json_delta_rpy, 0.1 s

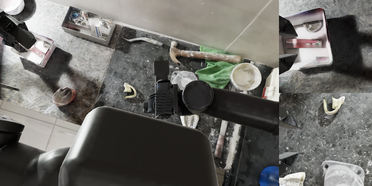R 245 -23 94, 0 0 -100, 32 -95 0, 53. L 336 563 64, 0 1 -100, -95 30 1, 38. Camera 107 1 977, 20 7 -98, 32 -95 0

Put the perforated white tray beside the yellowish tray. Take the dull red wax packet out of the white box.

{"right": {"position": {"x": -8.5, "y": -25.2, "z": -0.4}, "rotation": {"roll": 0.0, "pitch": 0.0, "yaw": 0.3}, "grip": 0.46}, "left": {"position": {"x": -0.7, "y": -0.1, "z": 0.4}, "grip": 0.38}}
